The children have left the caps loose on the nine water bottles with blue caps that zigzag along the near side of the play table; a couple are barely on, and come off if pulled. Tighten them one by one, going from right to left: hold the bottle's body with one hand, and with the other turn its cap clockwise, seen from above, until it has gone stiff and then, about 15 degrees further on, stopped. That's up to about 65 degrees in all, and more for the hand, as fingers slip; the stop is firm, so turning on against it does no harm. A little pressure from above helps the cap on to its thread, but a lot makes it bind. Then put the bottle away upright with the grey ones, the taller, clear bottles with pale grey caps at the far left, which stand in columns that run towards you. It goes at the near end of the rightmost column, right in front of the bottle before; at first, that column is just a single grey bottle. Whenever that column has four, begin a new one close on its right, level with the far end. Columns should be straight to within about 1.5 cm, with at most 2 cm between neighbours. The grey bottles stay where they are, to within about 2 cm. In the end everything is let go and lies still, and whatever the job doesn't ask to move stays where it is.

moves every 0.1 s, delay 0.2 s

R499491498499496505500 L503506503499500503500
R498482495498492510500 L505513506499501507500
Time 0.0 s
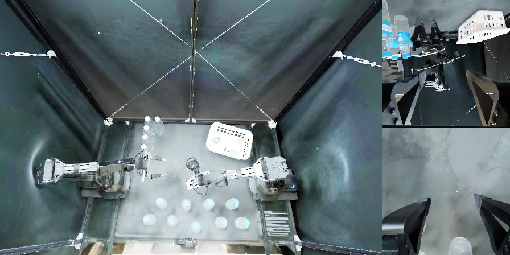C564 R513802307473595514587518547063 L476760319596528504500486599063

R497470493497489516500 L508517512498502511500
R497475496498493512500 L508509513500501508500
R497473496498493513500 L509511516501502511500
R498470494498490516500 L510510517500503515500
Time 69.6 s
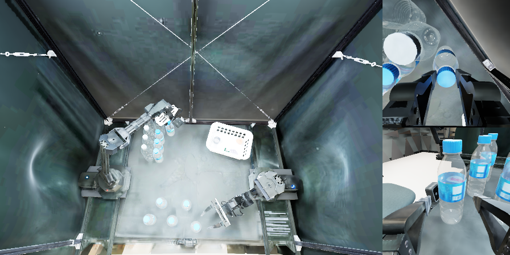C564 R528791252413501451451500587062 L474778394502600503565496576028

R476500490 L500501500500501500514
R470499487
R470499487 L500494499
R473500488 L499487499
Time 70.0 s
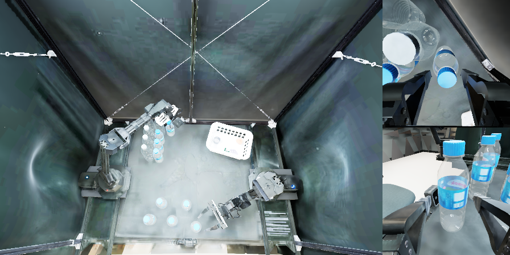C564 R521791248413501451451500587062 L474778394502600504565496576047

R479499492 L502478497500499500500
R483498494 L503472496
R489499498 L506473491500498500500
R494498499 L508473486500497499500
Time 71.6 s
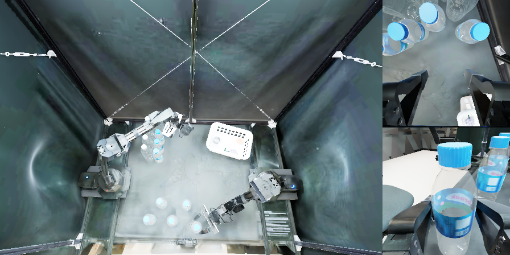C564 R513790244413503451451500587048 L484767371500600502544499590057

R513487532499508502490 L510495472500495499500
R514489536500509503490 L510495472500495498500
R513490539500510502490 L509495472500495499500
R512492540500511502490 L510495471500495499500
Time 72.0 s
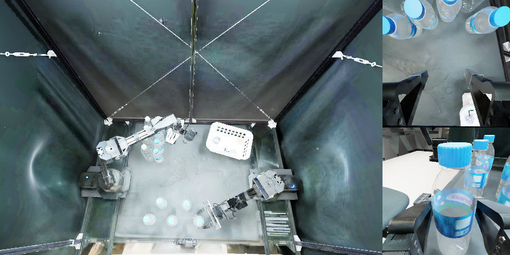C564 R516789254409503458458501591048 L487767362500600501537499593057

R508491542500511502490 L510495470500495499500
R505492541500510502490 L510495470501495499500
R501493542500510502490 L509495470500495499500
R498494542500510502490 L509495471500496499500
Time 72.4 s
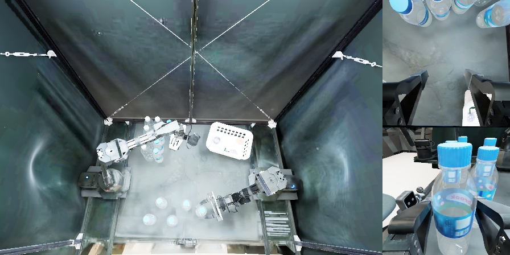C564 R518788267405503469469500595048 L491767353500600501529499596057

R495494541500510502490 L509495471500495499500
R493493540500509502490 L509494471500495499500
R491494538500509502490 L510494471500495499500
R489494537500508502490 L511495472501495499500
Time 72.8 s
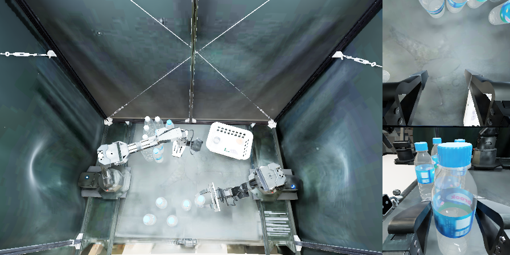C564 R516788282402502481481500598048 L494767344499600501522499598057

R486495536500508501490 L512495472501495498500
R483496536500508501490 L513496472500496498500
R483496532500507501490 L514497473500496499500
R484497530499506501490 L513497473500495499500
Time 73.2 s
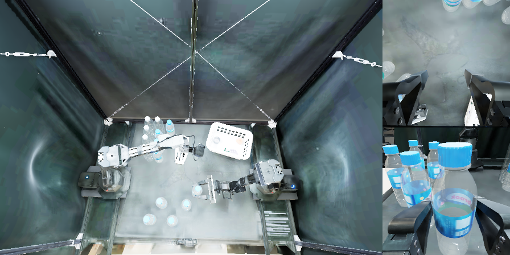C564 R511787294400502492492500600048 L497766334499600501514499599057

R486498524499505501490 L513497472500495499500
R487498520500504501490 L513497472500495499500
R490498516 L513498472500495499500
R491497514500502501490 L513498472500495499500
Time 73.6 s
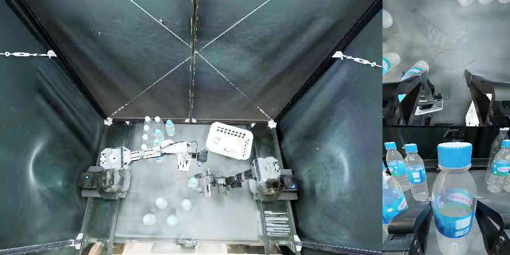C564 R506787304400502499498500600048 L500766326499600501506499600057

R493497511 L512498473500496499500
R494497509500502501490 L511500476500496499500
R496497505 L507499484
R495496505 L506501488
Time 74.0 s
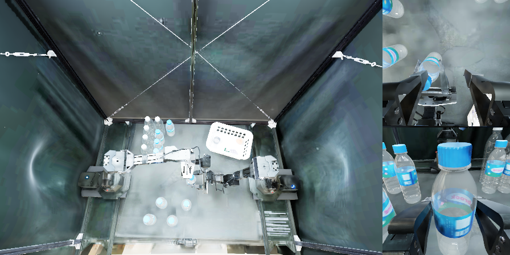C564 R504787308400502500500500600048 L504767317499600500498500600057

R495497506 L507502489500499499500
R496496506 L506502491
R496497507 L505502492
R496497506500501501490 L505502493501500498500
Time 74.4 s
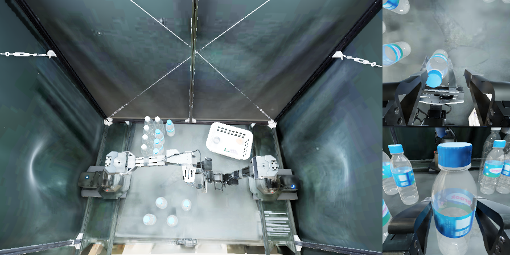C564 R503787309400502501501500600048 L504768314498600500496500600057

R496497505 L504502494
R497496503 L503504495
R498495501 L501506495
R499496502 L501508497500500500500
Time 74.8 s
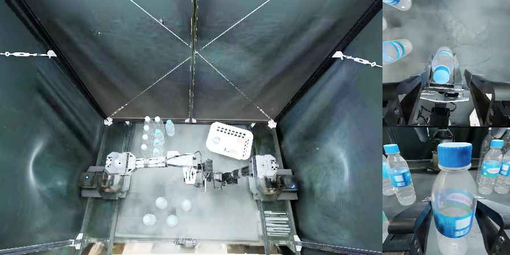C564 R502788310400502502502500600048 L506769313500600500496500600057

R499496501 L500509496
R499495501 L500507496
R499496501 L500503497
R499497501 L500501497
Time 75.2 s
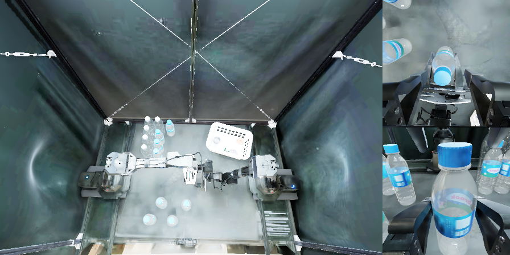C564 R502788310400503502502500600048 L506771312500600500495500600057

R499497501 L500501498
L500501498
L500501498
L500501497
